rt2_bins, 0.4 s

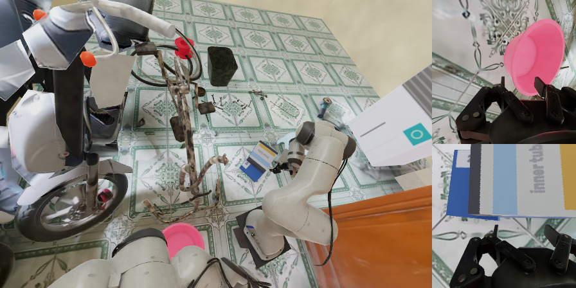R 297 -806 72, 34 22 -91, 48 -88 -3, 88. L -120 -71 197, 46 22 -86, 77 38 51, 61. Camera 80 1 1229, 39 -34 -86, -38 -91 18

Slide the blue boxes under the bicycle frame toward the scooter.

0 158 138 128 127 128 149 1 128 128 128 128 128 128 79
